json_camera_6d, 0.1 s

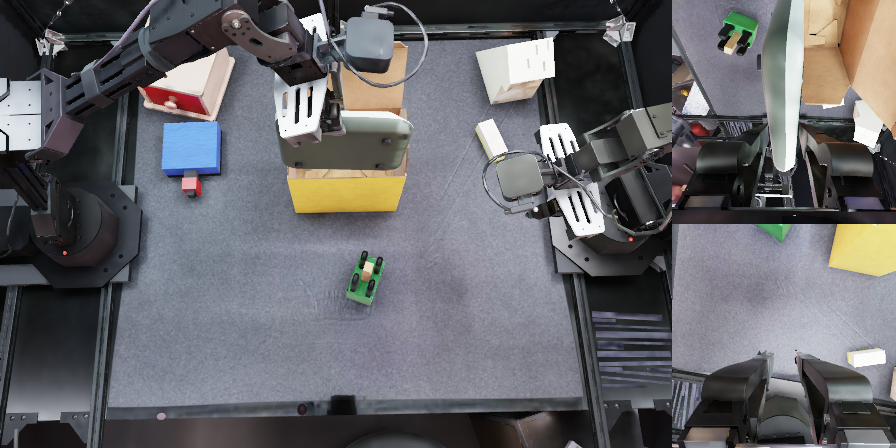R 278 -26 801, -24 31 92, -20 -94 27, 19. L 5 -131 696, 44 33 83, 2 -93 36, 28. Camera 1010, -1 -29 -96
{"right": {"position": [0.278, -0.026, 0.801], "rotation": [-0.950, 0.123, -0.287, -0.204, -0.941, 0.270], "gripper": 0.019}, "left": {"position": [0.005, -0.131, 0.696], "rotation": [-0.899, 0.139, 0.416, 0.023, -0.932, 0.361], "gripper": 0.028}}

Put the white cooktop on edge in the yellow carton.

{"right": {"position": [0.278, -0.026, 0.800], "rotation": [-0.950, 0.124, -0.288, -0.205, -0.941, 0.271], "gripper": 0.019}, "left": {"position": [0.009, -0.156, 0.701], "rotation": [-0.888, 0.148, 0.435, 0.016, -0.936, 0.352], "gripper": 0.000}}
